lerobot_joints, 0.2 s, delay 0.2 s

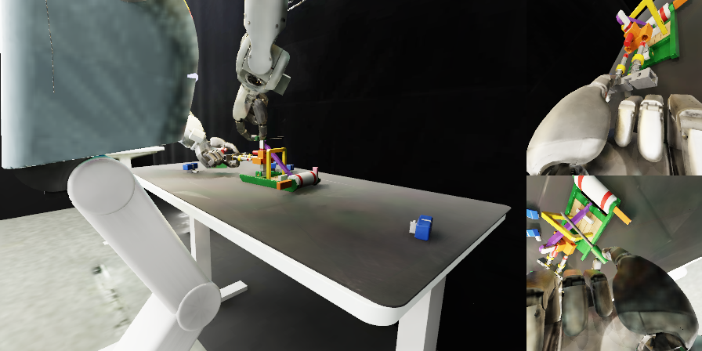R joints 140 -12 -76 125 -136 -21 -23, 351 -81 155, 50 0 -87, -2 -100 -1, 10, tips -33 -87 197, -30 -101 197, -18 -75 101, 2 -78 93, 20 -85 82. L joints 82 -57 -36 90 35 2 -3, 452 172 72, 43 -90 2, 2 -1 -100, 21, tips -45 85 194, -44 114 195, -21 77 100, 0 79 94, 18 86 83. Camera -139 -683 200, 63 75 -19, 77 -64 0
{"right_j1.pos": 139.9, "right_j2.pos": -12.1, "right_j3.pos": -76.2, "right_j4.pos": 125.0, "right_j5.pos": -135.5, "right_j6.pos": -21.3, "right_j7.pos": -23.1, "right_grip.pos": 11, "right_thumb_x.pos": -32.9, "right_thumb_y.pos": -86.5, "right_thumb_z.pos": 197.2, "right_index_x.pos": -29.8, "right_index_y.pos": -101.0, "right_index_z.pos": 196.8, "right_middle_x.pos": -17.5, "right_middle_y.pos": -75.4, "right_middle_z.pos": 101.5, "right_ring_x.pos": 2.2, "right_ring_y.pos": -77.6, "right_ring_z.pos": 93.4, "right_little_x.pos": 20.0, "right_little_y.pos": -84.8, "right_little_z.pos": 81.7, "left_j1.pos": 81.7, "left_j2.pos": -57.2, "left_j3.pos": -35.8, "left_j4.pos": 89.6, "left_j5.pos": 35.0, "left_j6.pos": 2.5, "left_j7.pos": -2.6, "left_grip.pos": 22, "left_thumb_x.pos": -44.6, "left_thumb_y.pos": 84.6, "left_thumb_z.pos": 194.1, "left_index_x.pos": -43.6, "left_index_y.pos": 113.5, "left_index_z.pos": 194.6, "left_middle_x.pos": -20.6, "left_middle_y.pos": 77.5, "left_middle_z.pos": 100.0, "left_ring_x.pos": -0.4, "left_ring_y.pos": 79.2, "left_ring_z.pos": 93.9, "left_little_x.pos": 17.9, "left_little_y.pos": 86.0, "left_little_z.pos": 82.7}

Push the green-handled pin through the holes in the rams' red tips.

{"right_j1.pos": 137.5, "right_j2.pos": -11.3, "right_j3.pos": -72.6, "right_j4.pos": 124.9, "right_j5.pos": -135.3, "right_j6.pos": -17.9, "right_j7.pos": -23.1, "right_grip.pos": 0, "right_thumb_x.pos": -32.9, "right_thumb_y.pos": -86.5, "right_thumb_z.pos": 197.2, "right_index_x.pos": -29.8, "right_index_y.pos": -101.0, "right_index_z.pos": 196.8, "right_middle_x.pos": -17.5, "right_middle_y.pos": -75.4, "right_middle_z.pos": 101.5, "right_ring_x.pos": 2.3, "right_ring_y.pos": -77.5, "right_ring_z.pos": 93.5, "right_little_x.pos": 20.0, "right_little_y.pos": -84.8, "right_little_z.pos": 81.7, "left_j1.pos": 81.7, "left_j2.pos": -57.2, "left_j3.pos": -35.8, "left_j4.pos": 89.6, "left_j5.pos": 35.0, "left_j6.pos": 2.5, "left_j7.pos": -2.6, "left_grip.pos": 0, "left_thumb_x.pos": -44.6, "left_thumb_y.pos": 84.6, "left_thumb_z.pos": 194.2, "left_index_x.pos": -43.6, "left_index_y.pos": 113.6, "left_index_z.pos": 194.6, "left_middle_x.pos": -20.6, "left_middle_y.pos": 77.5, "left_middle_z.pos": 100.0, "left_ring_x.pos": -0.5, "left_ring_y.pos": 79.2, "left_ring_z.pos": 93.9, "left_little_x.pos": 17.9, "left_little_y.pos": 86.0, "left_little_z.pos": 82.7}
